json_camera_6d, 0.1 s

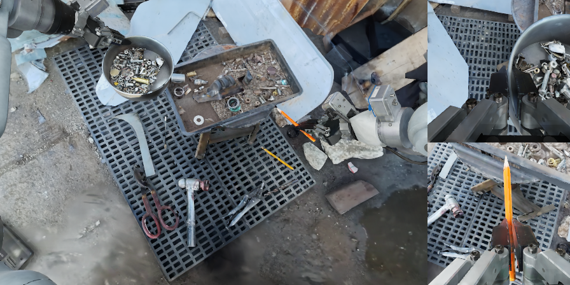R 215 -41 733, -57 -5 82, 59 -73 36, 6. L -202 -236 684, 53 -3 84, 58 74 -34, 5. Camera 1006, 13 -34 -93
{"right": {"position": [0.215, -0.041, 0.733], "rotation": [-0.575, -0.687, -0.445, 0.586, -0.725, 0.362], "gripper": 0.006}, "left": {"position": [-0.202, -0.236, 0.684], "rotation": [0.617, -0.670, -0.413, 0.577, 0.742, -0.340], "gripper": 0.005}}

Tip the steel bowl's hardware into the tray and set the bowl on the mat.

{"right": {"position": [0.215, -0.041, 0.733], "rotation": [-0.576, -0.686, -0.445, 0.586, -0.726, 0.361], "gripper": 0.000}, "left": {"position": [-0.169, -0.263, 0.670], "rotation": [0.645, -0.607, -0.464, 0.540, 0.792, -0.286], "gripper": 0.000}}
